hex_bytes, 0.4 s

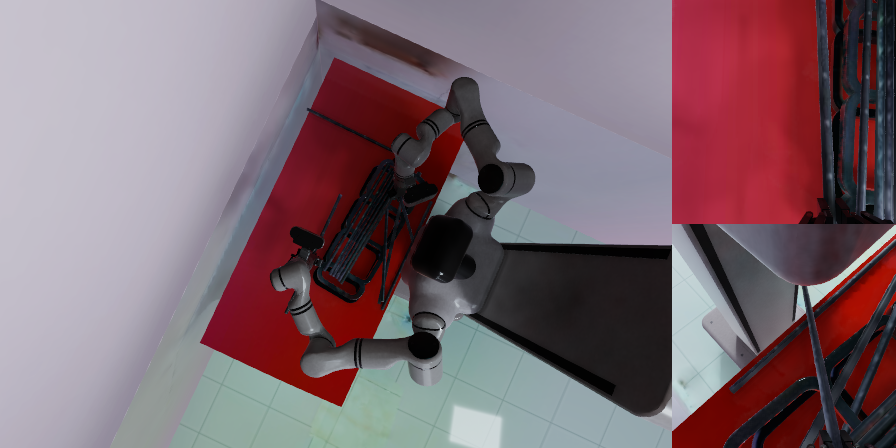R 217 1215 143, 11 96 -27, -93 0 -38, 12. L -78 1194 -51, 13 98 12, 91 -6 -42, 11. Camera 1326, 0 100 4, 100 0 0

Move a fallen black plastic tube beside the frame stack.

800800800800800800FFF7F56C58238517EF7F6FFF
